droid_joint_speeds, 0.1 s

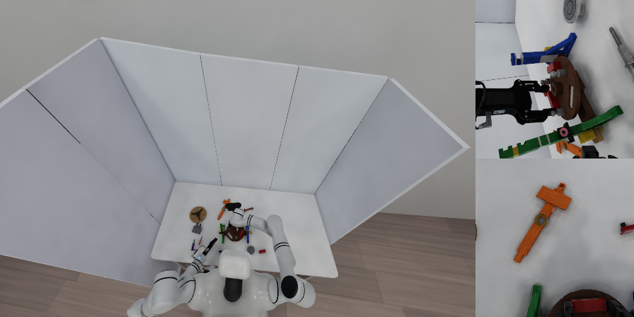R joints 81 109 -147 -54 -111 -63 -118, 389 9 74, 20 8 -98, 10 -99 -7, 52. L joints 21 -101 143 83 149 -24 -68, 289 132 82, 80 -45 -39, -26 32 -91, 0. Camera -51 -41 1334, 63 2 -77, 2 -100 -2

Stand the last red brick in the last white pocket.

[0.09, -0.39, 0.11, -0.69, 0.06, -0.35, 0.34, 0.16, 0.00, 0.00, 0.00, 0.00, 0.00, 0.00, 0.00, 1.00]
